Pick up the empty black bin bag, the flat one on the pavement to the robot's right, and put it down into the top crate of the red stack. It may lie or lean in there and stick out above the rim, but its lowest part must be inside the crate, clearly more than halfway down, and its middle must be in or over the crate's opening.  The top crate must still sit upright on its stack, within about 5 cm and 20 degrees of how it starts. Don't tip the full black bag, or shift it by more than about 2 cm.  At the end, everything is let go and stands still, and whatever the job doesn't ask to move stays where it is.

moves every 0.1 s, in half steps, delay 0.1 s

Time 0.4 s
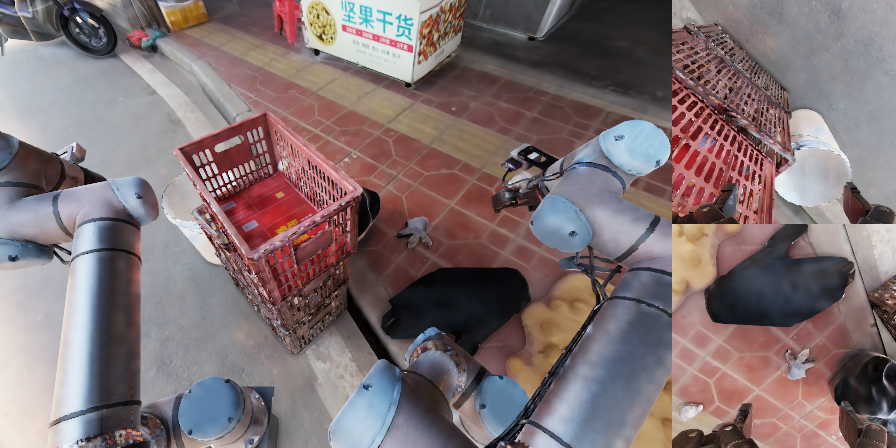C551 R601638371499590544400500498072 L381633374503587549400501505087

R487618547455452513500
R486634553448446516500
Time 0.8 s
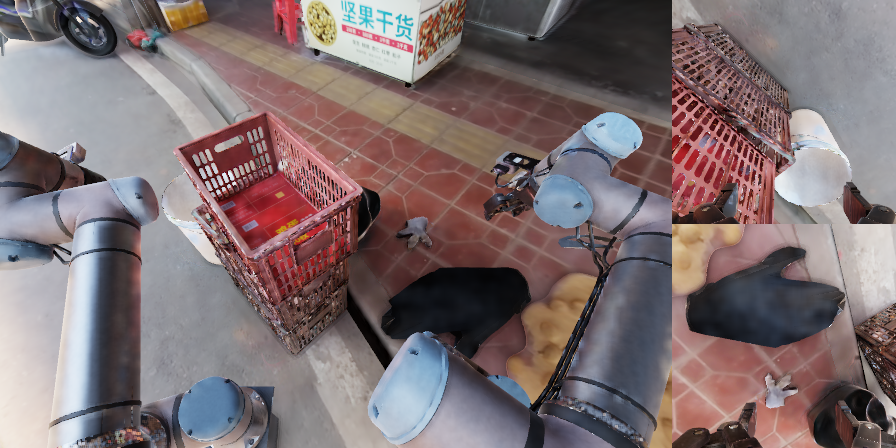C551 R599652377487596526402492481069 L381633374503587549400501505087

R483656559440438518500
R483658559440436518500
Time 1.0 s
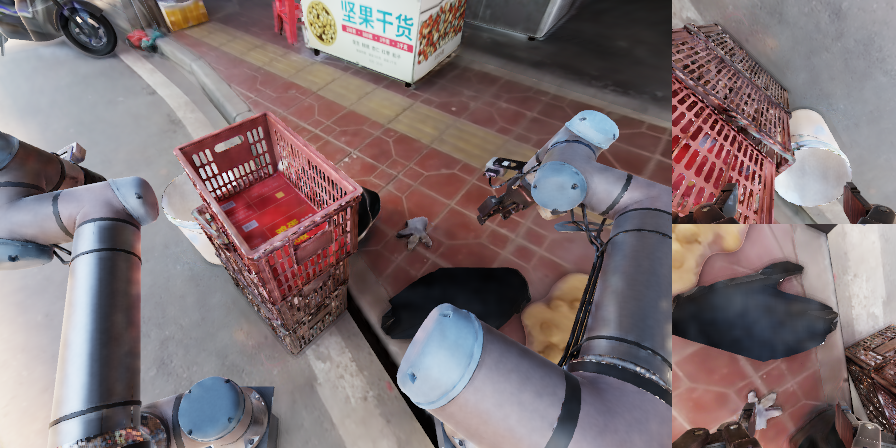C551 R599661380481597512406486470069 L381633374503587549400501505087

R483660559440436518500
R483660559440436518500
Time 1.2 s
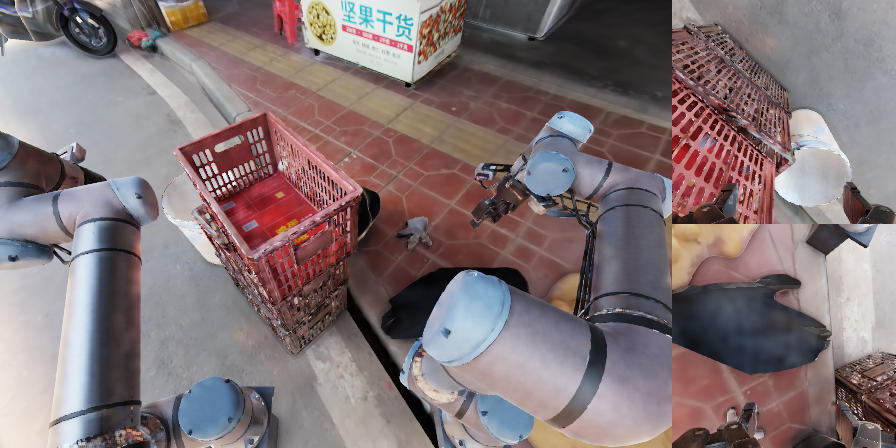C551 R598670384477597497411478460069 L381633374503587549400501505087

R483660559440436518500
R485662559440436518500
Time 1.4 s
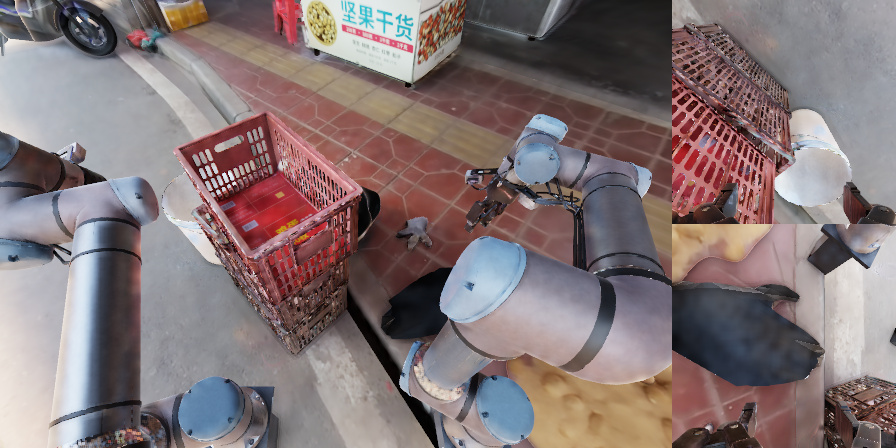C551 R597680387475595482418469452069 L381633374503587549400501505087

R485662561440436518500
R485662561440436520500
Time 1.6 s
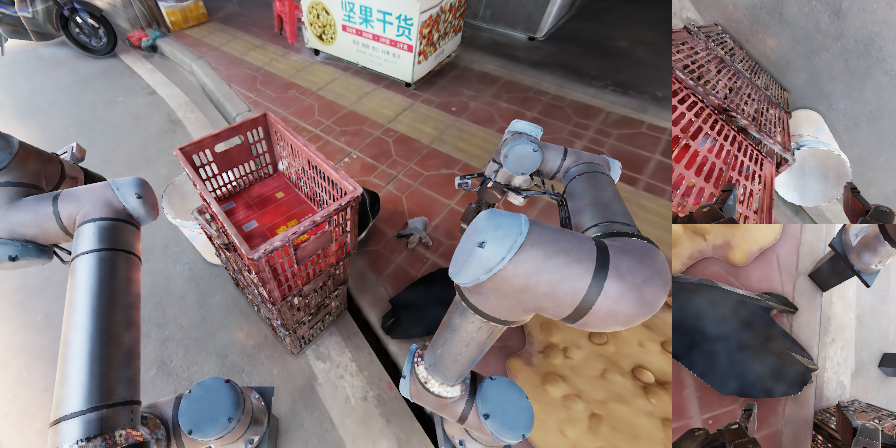C551 R596690391475591467426460446069 L381633374503587549400501505087

R485662559440436520500
R485664559440436520500
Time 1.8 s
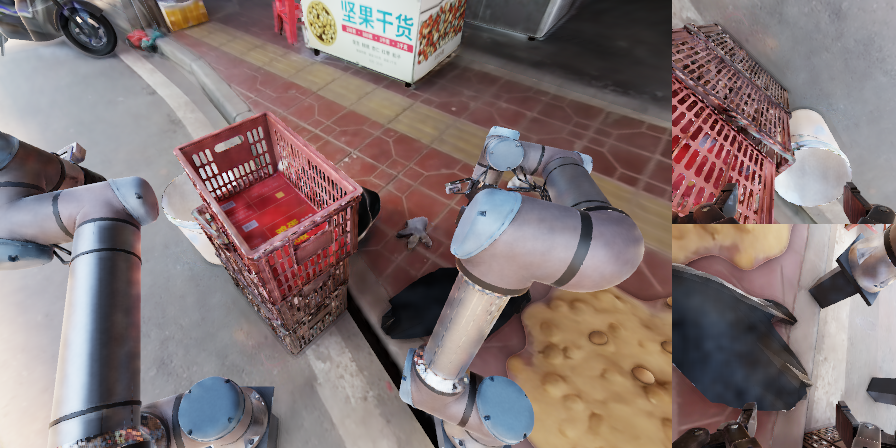C551 R595699395477585452435450443069 L381633374503587549400501505087

R485664559442436517500
R487664559442436517500
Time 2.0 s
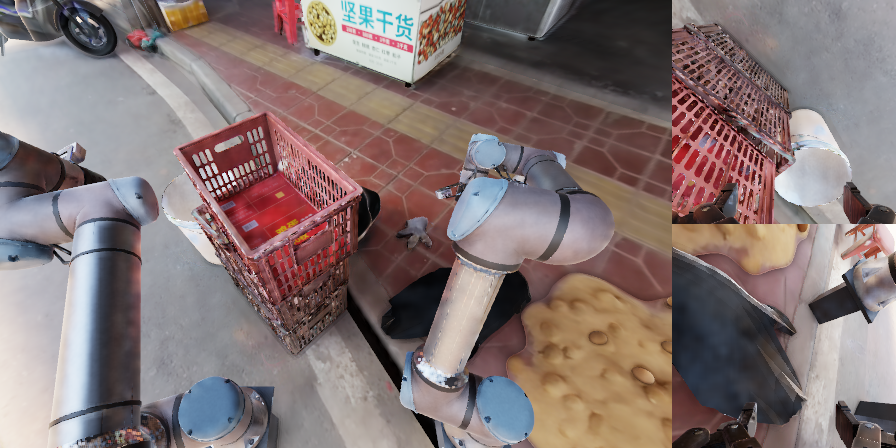C551 R594709398481577439445440441069 L381633374503587549400501505087

R487664557442436517500
R488660554444438517500
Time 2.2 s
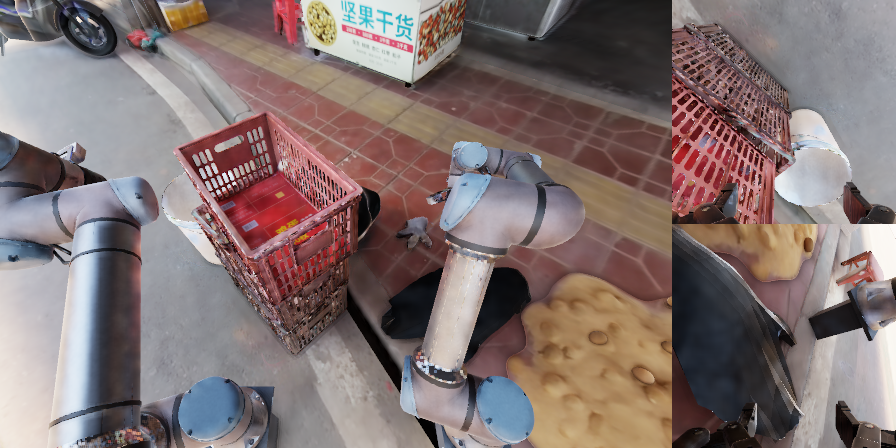C551 R593719402487568428455431443069 L381633374503587549400501505087

R488654553446440517500
R489642546452446516500
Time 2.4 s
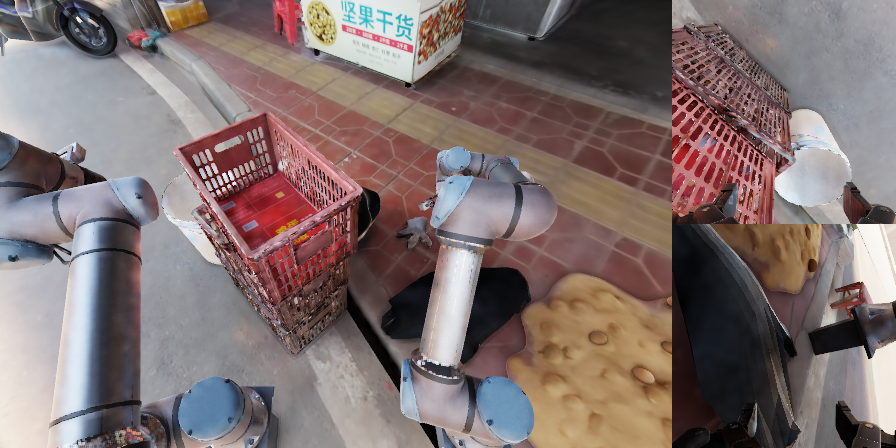C551 R593729405495559419465423446069 L381633374503587549400501505087

R488630542456450515500
R491612536463456512500
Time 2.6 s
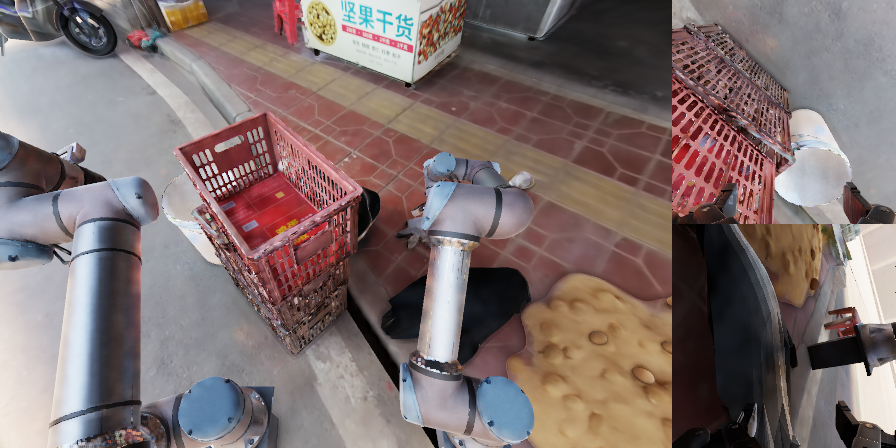C551 R592737408503550413474417451069 L381633374503587549400501505087

R493598532467462511500
R494580525473468508500
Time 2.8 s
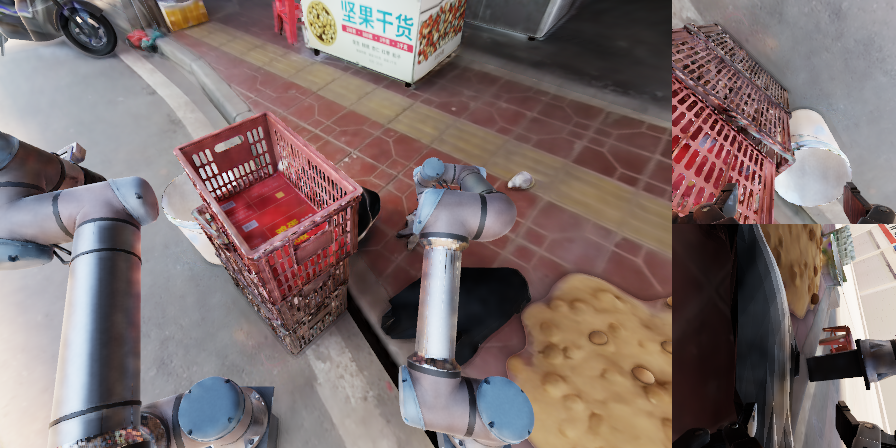C551 R591744411510543410481412456069 L381633374503587549400501505087

R495564521479474507500
R496544515485482504500
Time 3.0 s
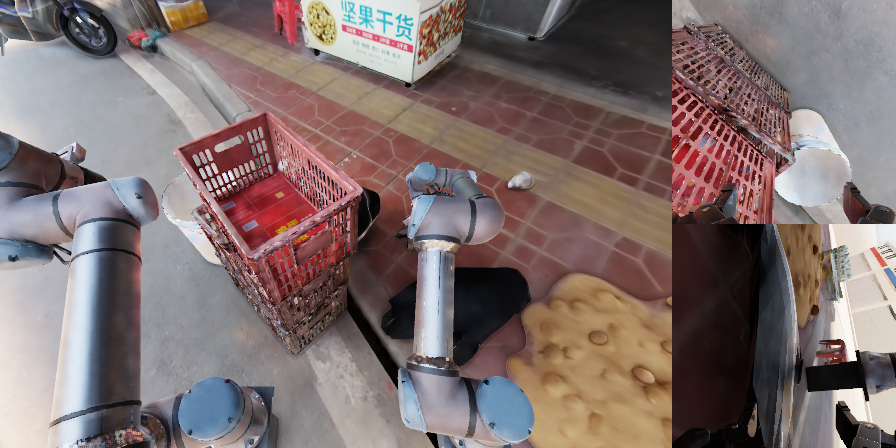C551 R591750412516538409486409460069 L381633374503587549400501505087

R497528509490490504500
R499516504496494503500
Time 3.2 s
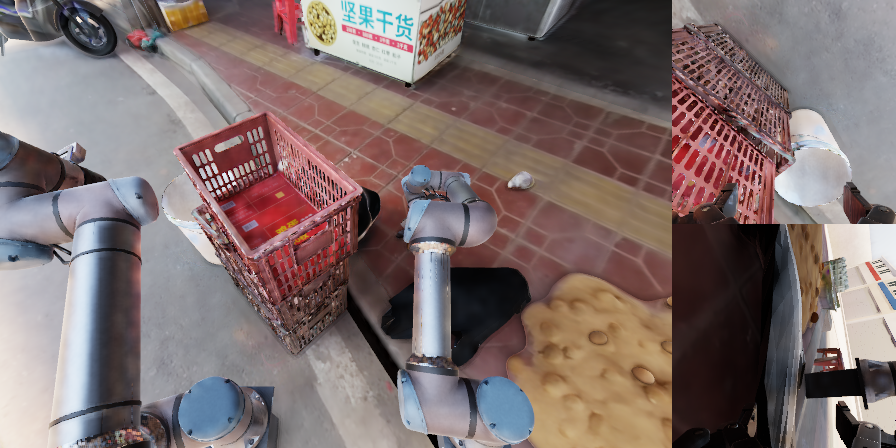C551 R591753413519535408488408463069 L381633374503587549400501505087

R500508502
hold
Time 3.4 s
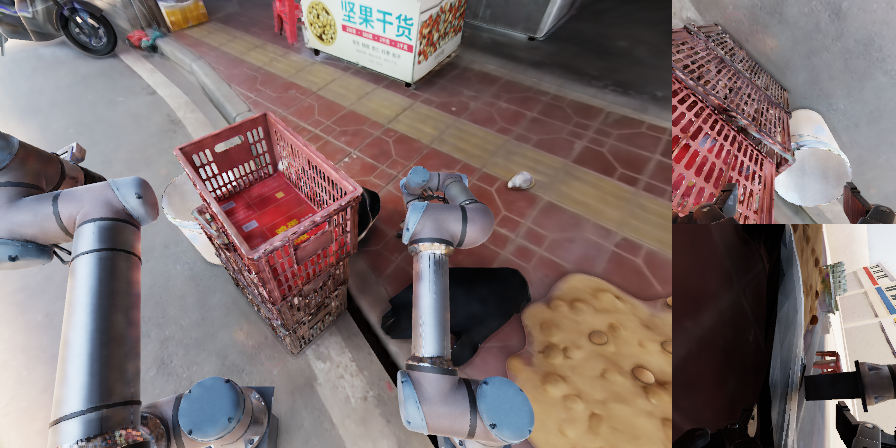C551 R591754414520534408489407464069 L381633374503587549400501505087

hold
hold
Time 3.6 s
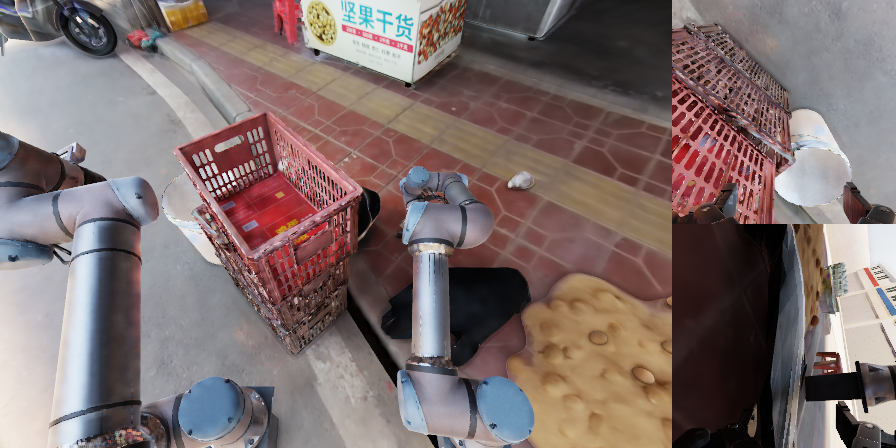C551 R591754414521534408490407464069 L381633374503587549400501505087

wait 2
R500512490
R503524481
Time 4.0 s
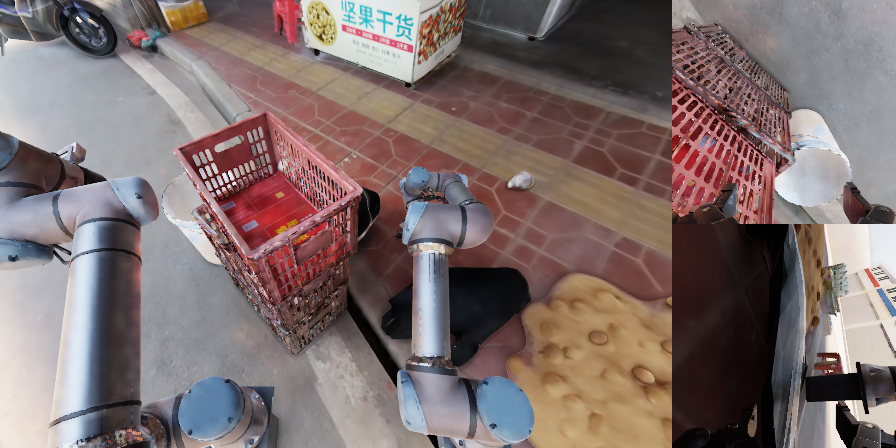C551 R591754414521534408490407464069 L381633374503587549400501505087

R507538465498502498500
R512548449
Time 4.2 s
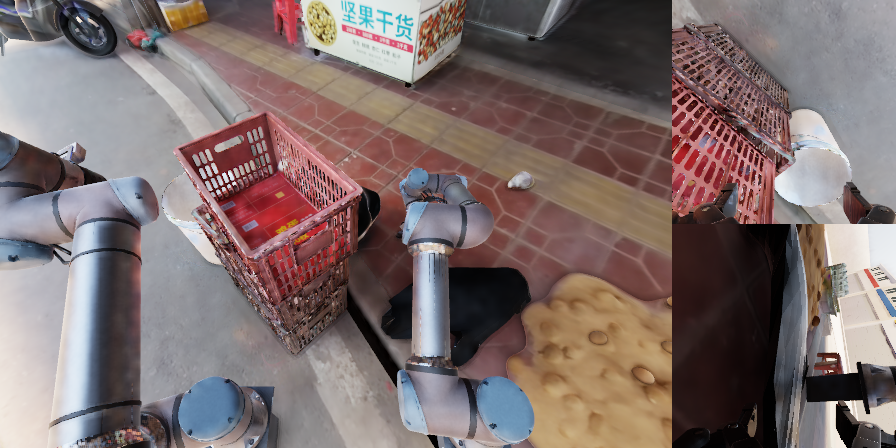C551 R591756413521533408490407464069 L381633374503587549400501505087

R515548439
R518550432
